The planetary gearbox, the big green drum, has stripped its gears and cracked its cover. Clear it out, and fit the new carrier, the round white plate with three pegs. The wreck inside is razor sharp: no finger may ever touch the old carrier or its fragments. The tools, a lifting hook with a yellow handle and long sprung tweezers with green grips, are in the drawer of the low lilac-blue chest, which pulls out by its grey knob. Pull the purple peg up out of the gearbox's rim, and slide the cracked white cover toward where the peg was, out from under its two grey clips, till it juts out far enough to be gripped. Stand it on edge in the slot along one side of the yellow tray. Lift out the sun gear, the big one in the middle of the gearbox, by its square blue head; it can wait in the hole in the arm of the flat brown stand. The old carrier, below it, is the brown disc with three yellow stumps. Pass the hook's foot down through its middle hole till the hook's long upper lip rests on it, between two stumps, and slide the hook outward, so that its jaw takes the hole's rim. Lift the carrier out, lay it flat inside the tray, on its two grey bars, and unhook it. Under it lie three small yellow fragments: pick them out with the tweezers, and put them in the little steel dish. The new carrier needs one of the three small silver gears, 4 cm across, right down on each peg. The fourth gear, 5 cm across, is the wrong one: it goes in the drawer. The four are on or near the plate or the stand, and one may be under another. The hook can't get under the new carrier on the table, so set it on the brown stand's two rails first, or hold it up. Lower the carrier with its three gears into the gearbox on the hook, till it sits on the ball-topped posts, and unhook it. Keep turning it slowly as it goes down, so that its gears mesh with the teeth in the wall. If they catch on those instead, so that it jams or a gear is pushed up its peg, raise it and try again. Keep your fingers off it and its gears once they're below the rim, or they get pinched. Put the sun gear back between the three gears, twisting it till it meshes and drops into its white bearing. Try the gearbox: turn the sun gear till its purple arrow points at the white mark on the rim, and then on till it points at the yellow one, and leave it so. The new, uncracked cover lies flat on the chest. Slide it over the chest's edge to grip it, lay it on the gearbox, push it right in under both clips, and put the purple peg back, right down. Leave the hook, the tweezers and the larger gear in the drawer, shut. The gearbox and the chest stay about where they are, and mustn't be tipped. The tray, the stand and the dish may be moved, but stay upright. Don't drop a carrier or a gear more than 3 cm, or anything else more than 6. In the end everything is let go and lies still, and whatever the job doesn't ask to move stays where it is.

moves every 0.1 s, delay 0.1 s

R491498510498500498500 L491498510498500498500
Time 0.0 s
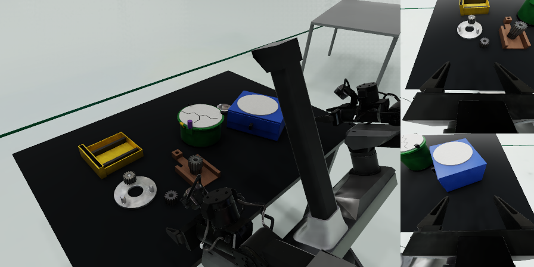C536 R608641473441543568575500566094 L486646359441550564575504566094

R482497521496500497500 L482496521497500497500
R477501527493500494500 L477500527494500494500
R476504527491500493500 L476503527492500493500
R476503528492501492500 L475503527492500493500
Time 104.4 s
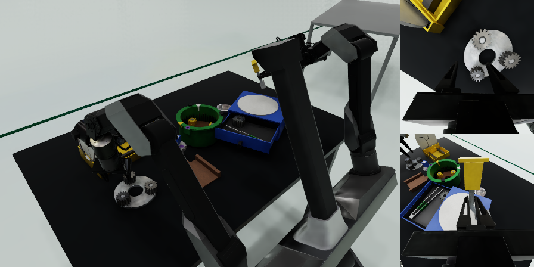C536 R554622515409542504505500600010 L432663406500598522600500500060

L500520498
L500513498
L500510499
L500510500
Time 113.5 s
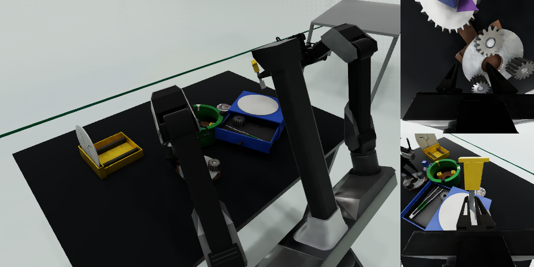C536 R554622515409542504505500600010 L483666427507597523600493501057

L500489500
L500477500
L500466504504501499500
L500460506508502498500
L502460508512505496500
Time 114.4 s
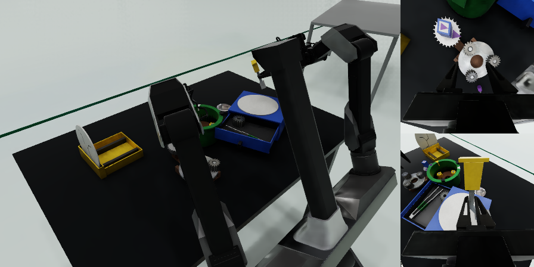C536 R554622515409542504505500600010 L486644432520588542598485484057

L503466512517508495495
R491500491499495502491 L503467511517508495495
R482499482499491503491 L503467512517507496500
R475499475498487503491 L503471510515506496500
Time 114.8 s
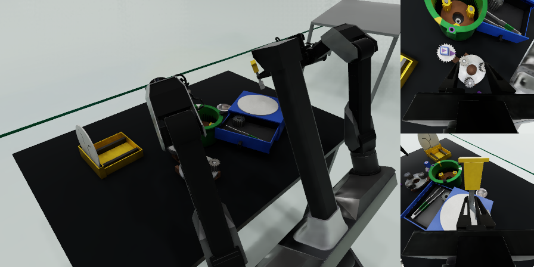C536 R551621511408540499499501600010 L489632437533574558593483468051

R474500474498486503491 L502474509513505497500
R474501475498487503491 L501478508511505497500
R474502475498487503491 L502478508512505497500
R474502474498487503491 L501479508512505497500
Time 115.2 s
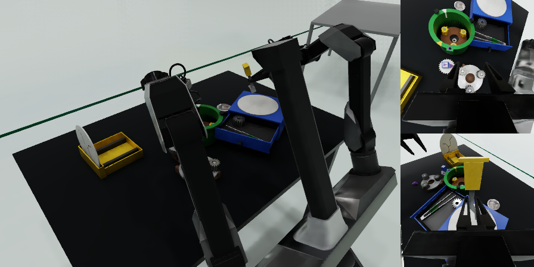C536 R541620500408535480480502598010 L491623440542562566589484458051

R474502475497487503491 L502479508511505498500
R474502474497487503491 L502480508511505498495
R474503474498487503491 L503481508512505497495
R474503473498487503491 L502482508511505497500
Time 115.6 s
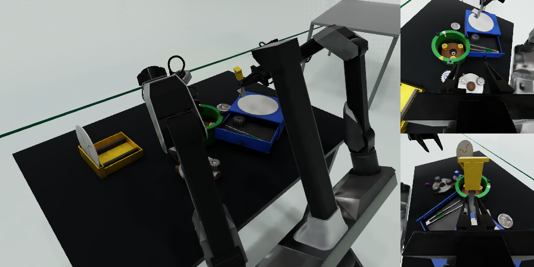C536 R531620489412530463462503593010 L493615444550549572585488449047

R474504473498487503491 L503484508510506497500
R474504472498487503491 L503486508511506497500
R474504472497487503491 L503488509510505497500
R482504482498492502491 L501493505506503499500
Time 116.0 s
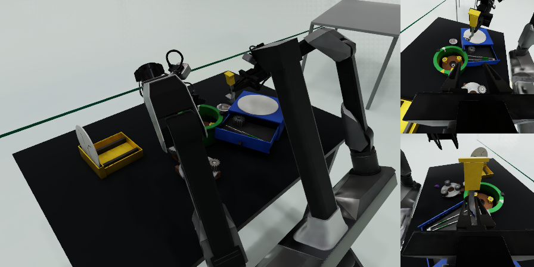C536 R521619478418524448446502584010 L495608447558535573580492440047

R482505481498492502491 L503496505506504498500
R480504477498490503491 L504493507508505498500
R479503475498489503491 L504495508508505498500
R482505479498491501491 L504497506507504498500
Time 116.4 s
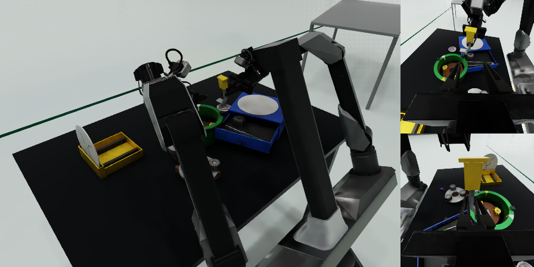C536 R514620470424520438437501577010 L496606449563527573576496435047

R489504488499495501491 L502499503504502499500
R491503490499496501491 L503501503
R492502489499495501491 L504501505501501499500
R491501488499495502491 L505502505502502499500
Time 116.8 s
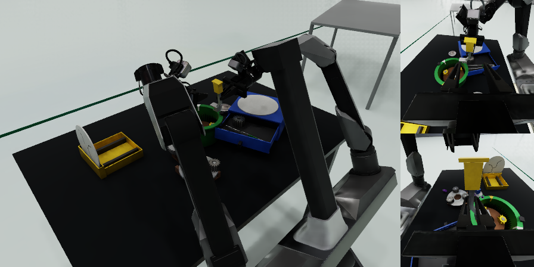C536 R511620466428518433432500573010 L497606451565523572575499433047

R492503490499496501491 L504503504
R494503492499497501491 L504502504
R495502493499497501491 L504501503
R495501493499497501491 L503501503501501499500
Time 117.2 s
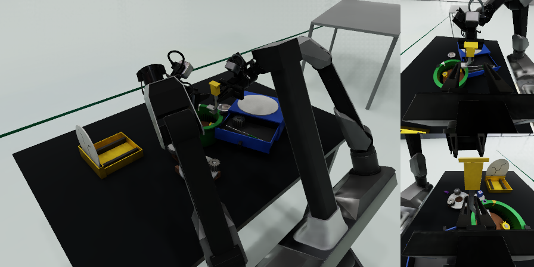C536 R508621463430517430429500570010 L499607452566522572574499432047

R494501492499497501491 L503501503
R495501493499497501491 L503501503
R497502496 L502501501
R499502498
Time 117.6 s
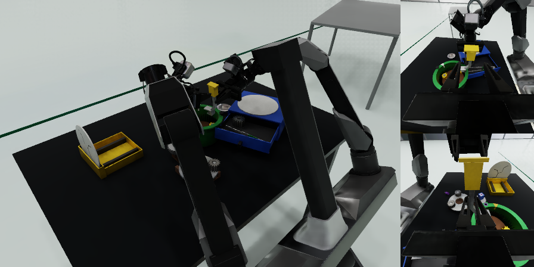C536 R507621461432515428427499569010 L500607453567521571573499432047

R500501498
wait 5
L505501506500501501500
L509503512500502501500
L513505515499503501500
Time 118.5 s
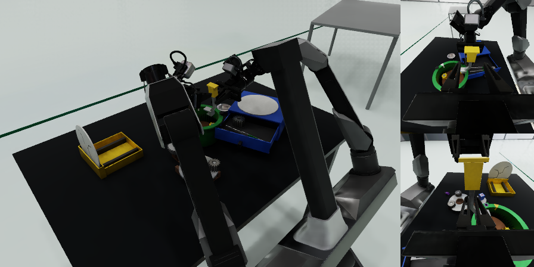C536 R507621460433515428427500568010 L501607455567521571573499431047

L512507514
L509504510
L507503508
L506502507
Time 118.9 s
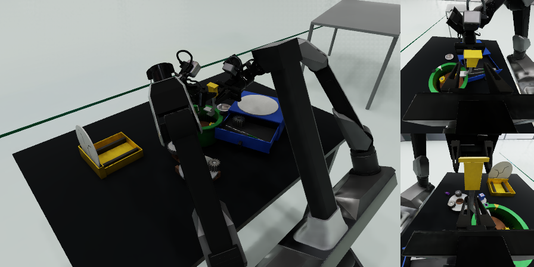C536 R507621460433515428427500568010 L505609459568523569571499430047

L506502507
L504501504
L504500504
L505500505
